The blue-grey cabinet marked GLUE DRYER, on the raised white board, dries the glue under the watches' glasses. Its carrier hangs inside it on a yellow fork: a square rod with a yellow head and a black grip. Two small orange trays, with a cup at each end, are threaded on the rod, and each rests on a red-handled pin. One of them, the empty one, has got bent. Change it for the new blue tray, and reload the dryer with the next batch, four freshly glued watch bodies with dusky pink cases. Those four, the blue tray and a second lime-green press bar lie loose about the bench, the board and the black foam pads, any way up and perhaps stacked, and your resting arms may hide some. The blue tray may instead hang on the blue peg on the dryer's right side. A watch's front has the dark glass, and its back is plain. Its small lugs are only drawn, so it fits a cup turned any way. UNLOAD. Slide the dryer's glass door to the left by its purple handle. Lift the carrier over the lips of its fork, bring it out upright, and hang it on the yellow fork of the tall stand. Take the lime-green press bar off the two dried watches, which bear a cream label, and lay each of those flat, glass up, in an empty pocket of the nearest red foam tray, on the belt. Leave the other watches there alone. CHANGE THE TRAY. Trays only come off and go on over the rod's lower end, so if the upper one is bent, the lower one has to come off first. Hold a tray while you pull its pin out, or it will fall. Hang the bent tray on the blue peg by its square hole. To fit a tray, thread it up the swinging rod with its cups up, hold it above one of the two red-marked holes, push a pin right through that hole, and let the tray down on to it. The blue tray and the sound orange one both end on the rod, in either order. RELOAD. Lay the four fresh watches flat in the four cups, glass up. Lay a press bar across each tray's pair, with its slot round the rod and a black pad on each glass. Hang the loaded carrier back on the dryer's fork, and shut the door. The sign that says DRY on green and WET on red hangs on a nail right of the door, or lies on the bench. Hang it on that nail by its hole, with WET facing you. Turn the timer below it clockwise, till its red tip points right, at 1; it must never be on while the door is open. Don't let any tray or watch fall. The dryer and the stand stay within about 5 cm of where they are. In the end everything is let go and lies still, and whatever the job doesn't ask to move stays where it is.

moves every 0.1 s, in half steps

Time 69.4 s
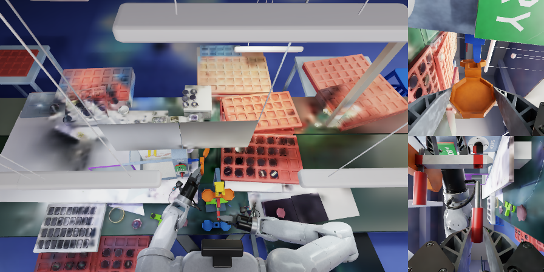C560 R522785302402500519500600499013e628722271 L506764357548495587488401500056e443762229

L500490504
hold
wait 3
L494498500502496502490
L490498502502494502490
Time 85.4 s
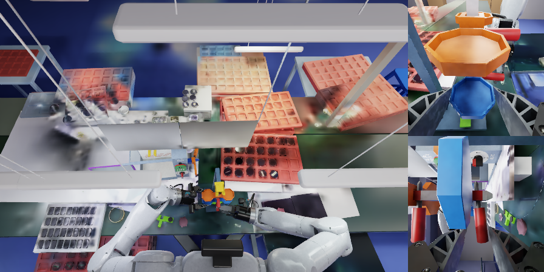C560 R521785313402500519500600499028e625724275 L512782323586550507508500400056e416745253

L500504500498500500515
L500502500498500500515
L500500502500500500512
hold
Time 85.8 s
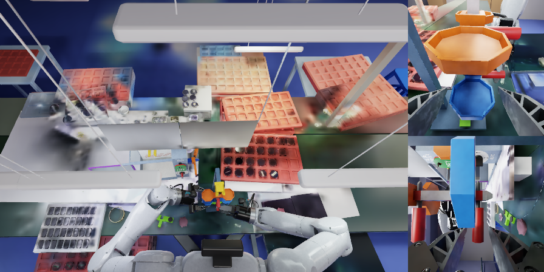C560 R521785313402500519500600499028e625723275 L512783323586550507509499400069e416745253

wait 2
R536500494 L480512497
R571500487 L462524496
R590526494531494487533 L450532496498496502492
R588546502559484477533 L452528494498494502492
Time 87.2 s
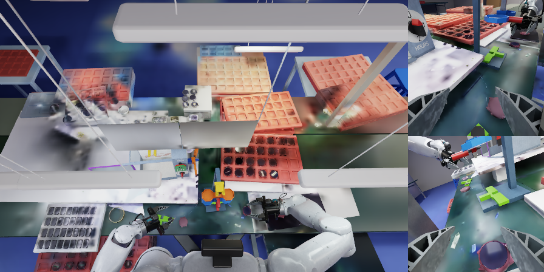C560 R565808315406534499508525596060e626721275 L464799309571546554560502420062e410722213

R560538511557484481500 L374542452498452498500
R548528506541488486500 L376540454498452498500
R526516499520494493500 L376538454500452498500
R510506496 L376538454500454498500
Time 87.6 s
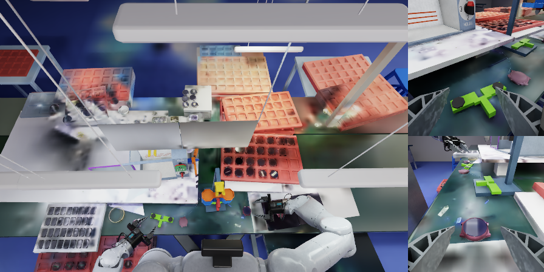C560 R572812317409541502502499600060e627721275 L439806300550544575583500444062e420721200

R504504492 L376538454500454500500
R504504494e505506486 L378536456502454500500e547526470
R504504494e505508484 L407528466500466498500e539526480
R504502496 L435518479502476498500
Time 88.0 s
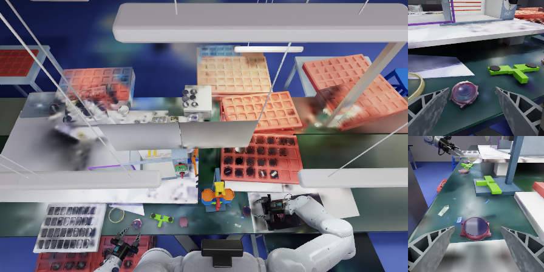C560 R572813317409541502502500600060e627722273 L418813293528543586595499469062e427725195

R502502494 L468506495502488500500
L490502498
L498498502
hold
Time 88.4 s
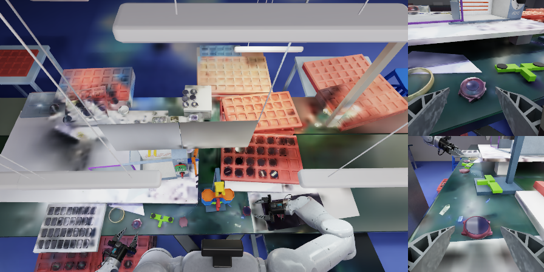C560 R573813316409542502502500600060e627722273 L415813292526543587596499472062e428726195

hold
hold
hold
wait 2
R482512499 L505512518
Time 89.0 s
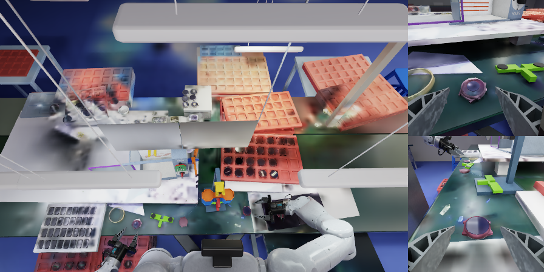C560 R573813316409542502502500600060e627722273 L415813292525542587596500472062e428726195

R464526498 L510524535
R456528496 L512528539
R462526494 L508526534
R472522497 L507520526
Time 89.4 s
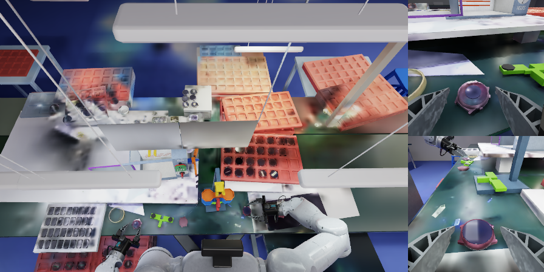C560 R566818316409542503503499600060e625725275 L417818299525542587596500473062e427732199

R478520499 L507516520
R484514499 L503512512
R490508498e498512490 L502508506
R496504498498500498460e501510486 L502506502500500502460
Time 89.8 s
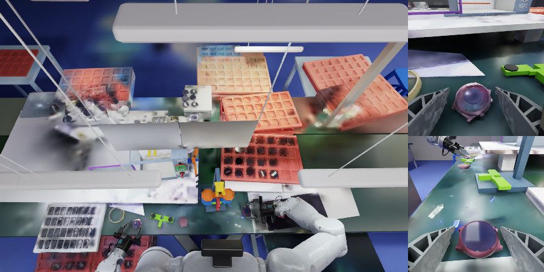C560 R563821316409542502502500600053e623728275 L418820302525542587596500473054e427734201

R498502502498502500460 L502504502500500502460
R500500500500500500460 L502502500500500500460
R500502502500500500460 L500502500500500500460
R500500502500500500460 L500502500500500500460
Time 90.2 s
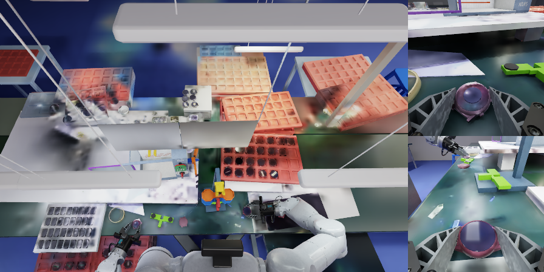C560 R563821316409542502502501600045e624727274 L418820302525542587596500472045e427733201

R500500502500500500460 L500502500500500500460
R498466502 L502472502
R496432502 L504444502
R487400511504506500490 L542436504500512500490
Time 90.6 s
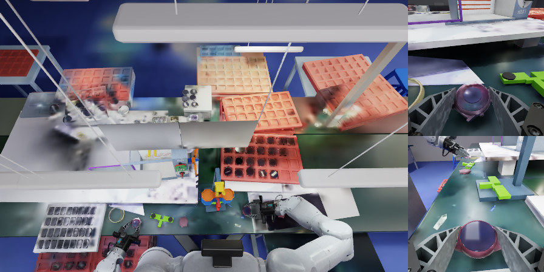C560 R561812316410543502503502600045e628722271 L420814302526542587596500472045e427730198

R481388521504512500490 L578444508500522500490
R475378521504514500490 L602446513500528500490
R473378519504514500490 L609444515500528500490
R467388517504512500490 L613440515502530498490
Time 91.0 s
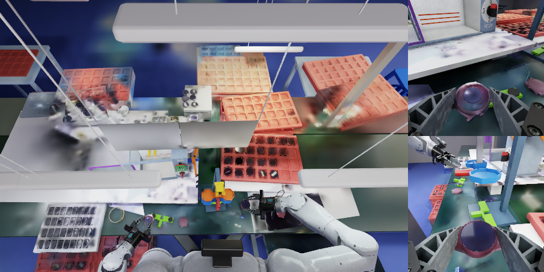C560 R555790319411544511512501599045e634710261 L440803305541543581589500455045e425723196

R463402518502510500490 L616440513502530498490
R455424516502508502490 L616442513500530500490e498494500
R449444516504506502490 L617442515500530500490e498504504
R454468510 L615438519502528498490
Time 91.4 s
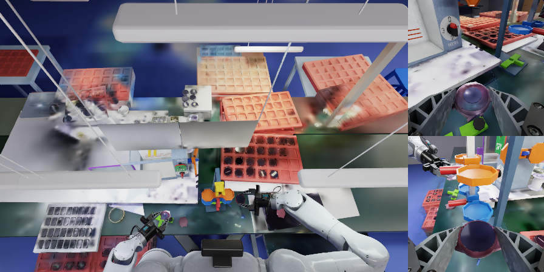C560 R547777322412544516518500598044e636705257 L463792308557543570578499437045e423722197

R460482508 L617438517504530498490
R476492503 L619438517504530498490
R488494499 L619440517502530498490
R498496502 L617448525502526498490
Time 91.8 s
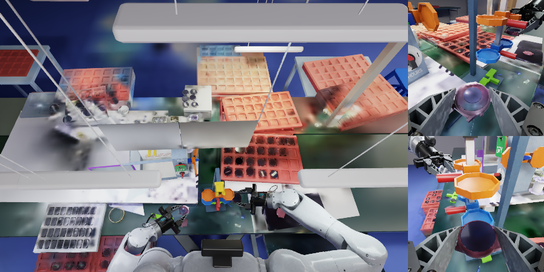C560 R543776323411544516518500598044e636706258 L487781311570543558564499423045e418726205

R498496502 L615454533502522498490
R498496502 L589468532504514498490
R498496502 L561480529504508498490
L529494515
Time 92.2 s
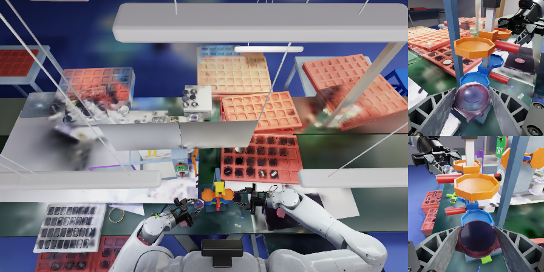C560 R543776323411543516518499598044e636706258 L502776317574542552558499418045e415735217

L510496506
hold
hold
hold
R482500501500500502490 L512508505494502508490
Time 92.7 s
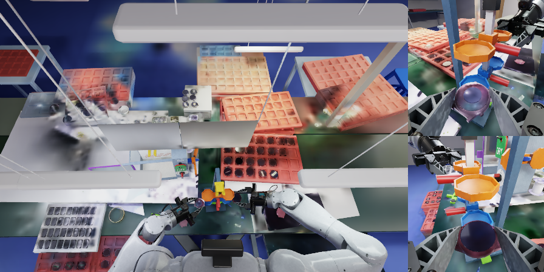C560 R543776323411543517518499598044e635706259 L503776318574543551558499418045e415736219

R466502502500500504490 L523514513489502514490
R458504500 L533500520496502506490
R460506498 L535494522
R468506499 L529498519
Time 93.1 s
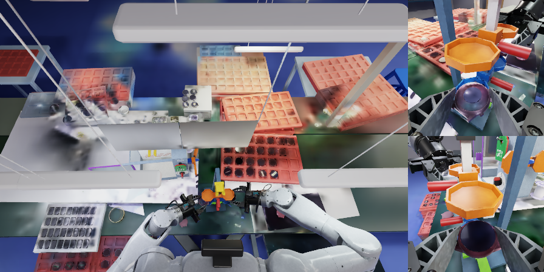C560 R536776325411542517518499598044e634708262 L508778321572549549557498418045e416741226

R474506499 L523500517
R480506497 L517500513
R484506497 L514502511
R488508495 L510504506
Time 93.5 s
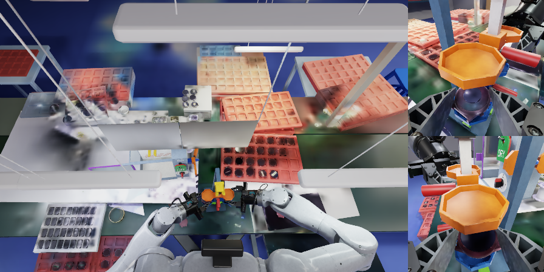C560 R532777325410541517518499598044e633710265 L512778323572548549557498418045e418746229

R492512496 L508508504
R496516496 L504510502
R500516496 L502512502
R500514496 L500510500
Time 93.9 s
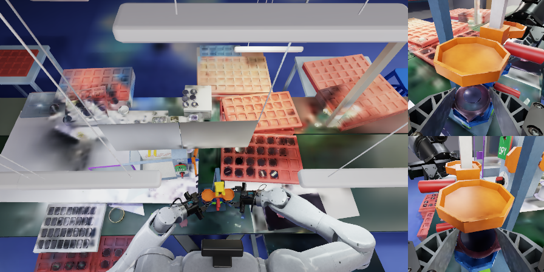C560 R531779325410541516518499598044e633710266 L512780324572548549557499418045e419746230

R500512496 L500506500
R500508496498500500514 L502504500500500500514
R500506496498500500510 L502502498500500500510
R500504496500500500508 L502500500500500500507
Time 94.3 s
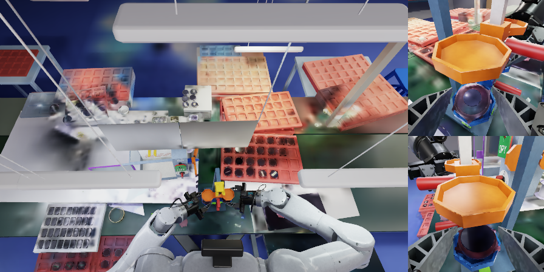C560 R531779325410541516518500598054e633711266 L512781324572548549557499418054e419747230

R500504496
R500504496
R500502498
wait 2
R518486495 L481480487
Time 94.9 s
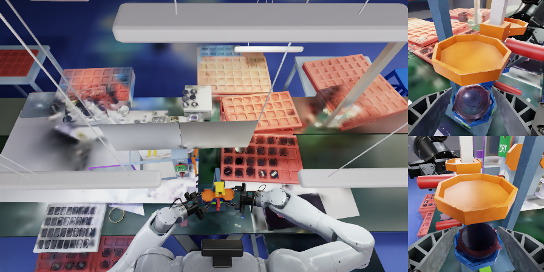C560 R531780325410541516518500598054e633711266 L513781324572548549557499418054e419747230

R538470492 L463460474
R546464498 L463460472
R544464502 L469470477
R558490499500502498507 L483484487
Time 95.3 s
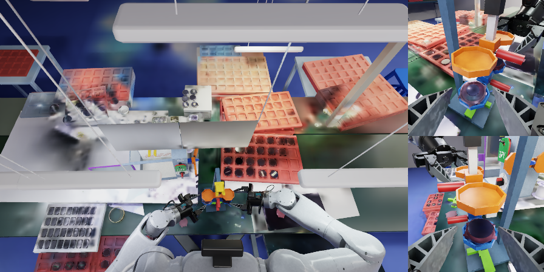C560 R538774322410542515517501599054e635707260 L506774320572548550557498418054e415739224

R574514495500504496507 L494496494
R592536494498506492500
R601548489498506492500
R609552489498506490500
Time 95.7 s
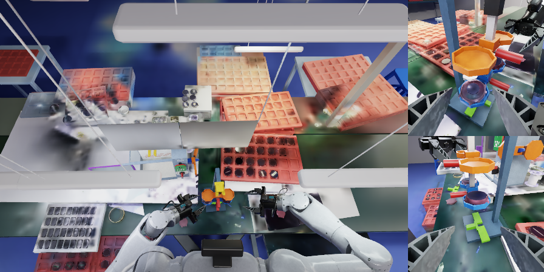C560 R555779321412544517519500598060e636704254 L505773319572548550557499418054e414738223

R613556487496506490500
R615556489496506490500
R615558487496506490500
R615556487496508490500
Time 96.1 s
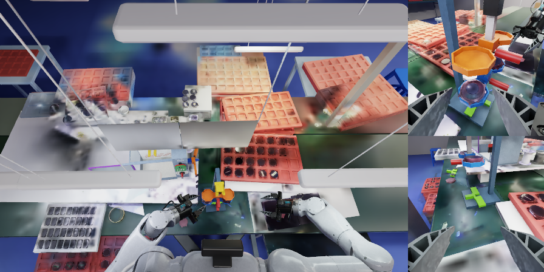C560 R580792317416551519522500598060e637704252 L505773319572548549557499418054e414738223

R613556485496506490500
R611556485496506492500
R611556487496506492500
R609556485496504490500
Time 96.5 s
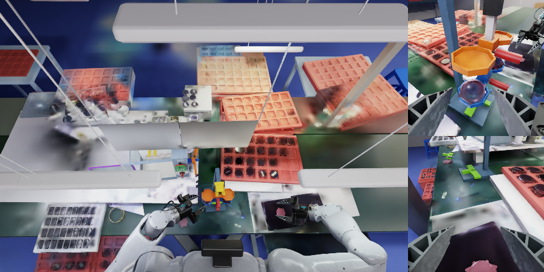C560 R603803314420556521526500597060e636707255 L505773319572548549557499418054e414738223

R607556487496504490500
R579544490498504492500
R550534492498502494500
R520516497
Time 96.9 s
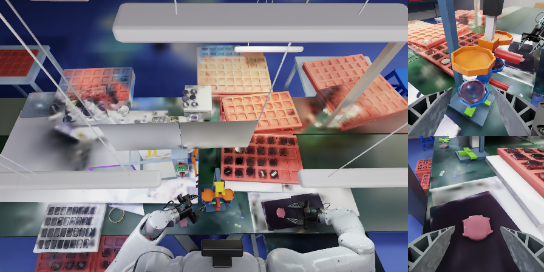C560 R618810312423560522528500596060e634713260 L505773319572548549557499418054e414738223

R506506500
hold
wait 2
R484514505
R468530507
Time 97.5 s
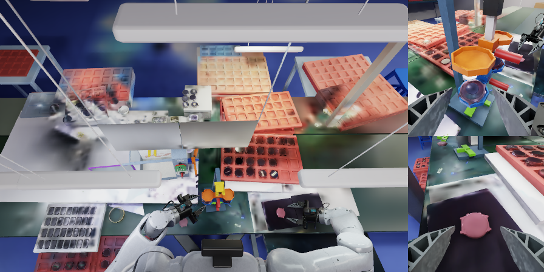C560 R617812313424560523528499596060e633714261 L505773319572548549557499418054e414738223

R460534502
R466530502
R474524503
R480520503
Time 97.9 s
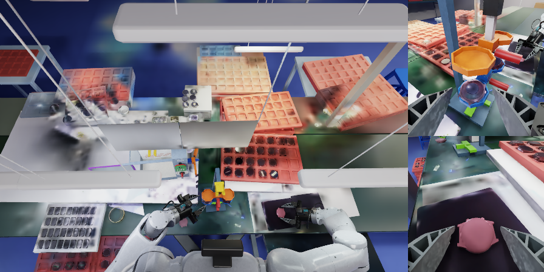C560 R611818314423560522528500596060e632717263 L505773319572548549557499418054e414738223

R488514501
R492510500
R498506498500500500460
R498502498500500500460
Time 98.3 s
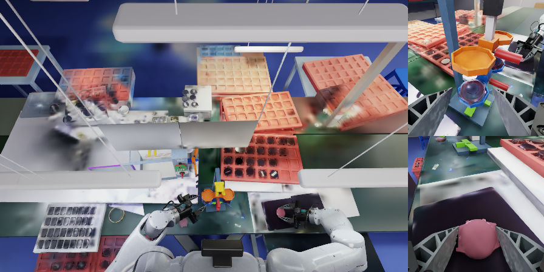C560 R609819314423560522528500596046e632718264 L505773319572548549557499418054e414738223

R500500500500500500460
R500500500500500500460
R500500500500500500460e500504490
R500500500500500500460
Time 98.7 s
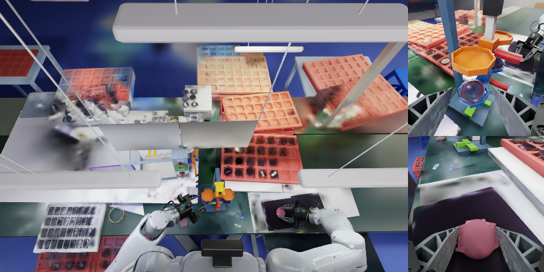C560 R609819314423560522527500596045e632719263 L505773319572548549557499418054e414738223

hold
hold
hold
hold
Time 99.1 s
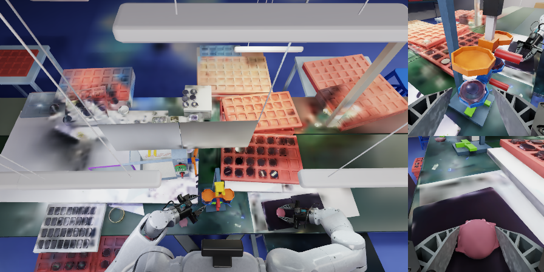C560 R609819314423560523528500596045e632718262 L505773319572548549557499418054e415737222

R498474498498500500490 L499502472511502476507
R496448498 L499506444522502453507
R468440501481508513490 L485532423516500449500
R438448497461516524490 L487530423516500449500
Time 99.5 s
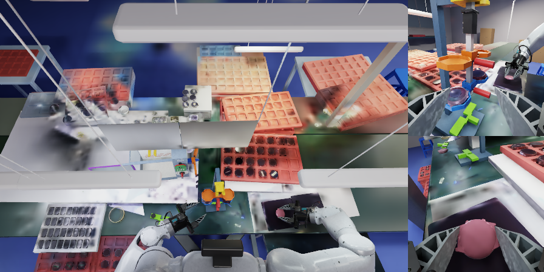C560 R604812312420558518531514594045e634713259 L506771308585512552553495415060e419734210

R406452492447516532490 L489526427516500447500
R392450489438518537490 L491524430519500445500
R384450489436518541490 L494522446516500457500
R378452487434518541490 L498520458512500466500
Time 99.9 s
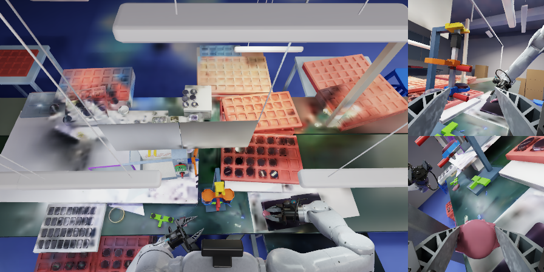C560 R582802309409540507533564570045e634714260 L504774294583474550549489413060e427739207

R379454483432518541490 L499512480507500482500
R379454479430518543490 L502512496e529514487
R379456477430518543490 Le531510481
R379458477432518543490 L498500504
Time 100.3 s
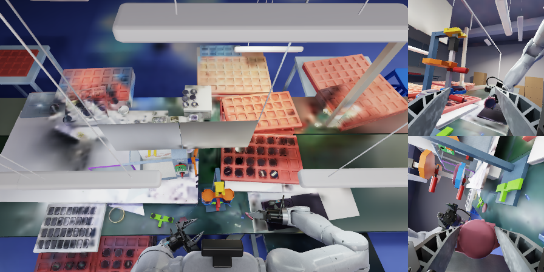C560 R558792306401513508515596522045e632718262 L504775292582469549548488413060e431743206

R379456477432518543490
R377456474430516543490
R377454472430516543490 Le525506487
R379454475428518543490 Le529508483
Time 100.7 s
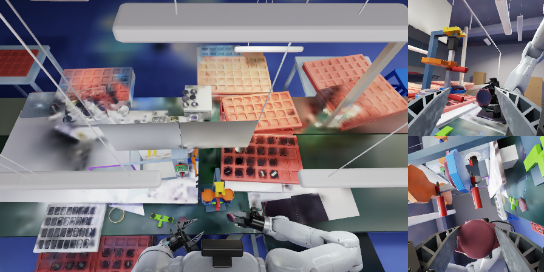C560 R534783303403491523484594471045e629724263 L504775292582470549548488413060e433743205

R379454473428518543490 L498500504
R379454473430518543490
R405462478448512534490
R431470481465508524490 Le525506487
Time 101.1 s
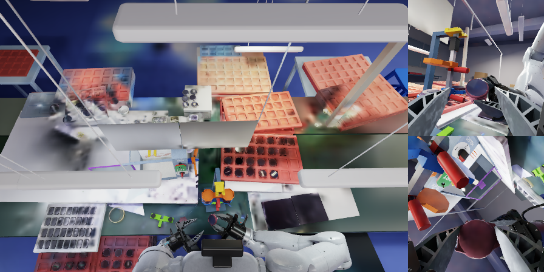C560 R513776300411481541457566438045e625732264 L504775292582470549548488413060e434743204

R466486494483504513490 Le523506489
R486492493496500506490
hold
hold
hold
